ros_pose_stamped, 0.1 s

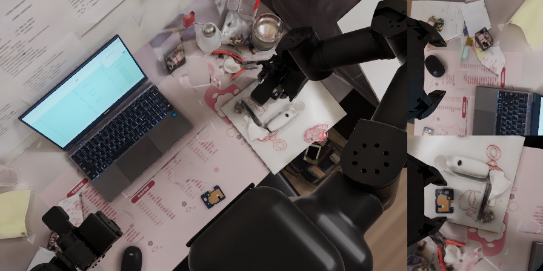R 275 -422 21, -1 5 -100, 99 10 0, 78. L 290 279 96, 2 0 -100, 3 -100 0, 105. Camera 164 0 1205, 13 -12 -98, -70 -72 0
right_pose: {position: {x: 0.2747, y: -0.4218, z: 0.0208}, orientation: {x: -0.669, y: -0.743, z: -0.017, w: 0.021}}
right_gripper: {position: 0.0779}
left_pose: {position: {x: 0.2898, y: 0.2794, z: 0.0961}, orientation: {x: 1.000, y: 0.017, z: 0.009, w: 0.001}}
left_gripper: {position: 0.1045}

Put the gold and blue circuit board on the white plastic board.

right_pose: {position: {x: 0.2743, y: -0.4222, z: 0.0203}, orientation: {x: -0.669, y: -0.743, z: -0.016, w: 0.020}}
right_gripper: {position: 0.0818}
left_pose: {position: {x: 0.2899, y: 0.2797, z: 0.0961}, orientation: {x: 1.000, y: 0.017, z: 0.009, w: 0.001}}
left_gripper: {position: 0.1042}
